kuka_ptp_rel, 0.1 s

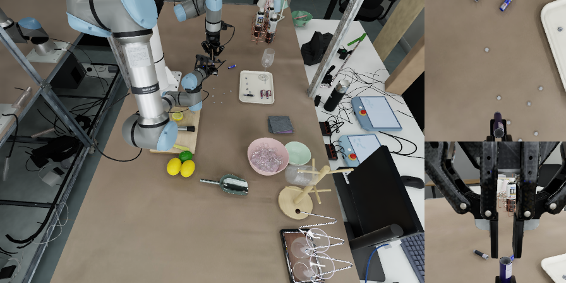R joints 17 -68 89 2 87 13, 350 -15 174, 34 88 -34, 93 -36 0, 12. L joints -26 -146 -104 -63 -109 -140, 351 -12 231, 0 0 -100, 93 -36 -1, 17. Camera 417 -1132 1011, -3 57 -82, 100 6 0

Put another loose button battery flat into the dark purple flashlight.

R: GRIP(0.0)
L: PTP_REL {A1 -0.90, A2 0.64, A3 -1.69, A4 1.23, A5 -0.61, A6 0.71}
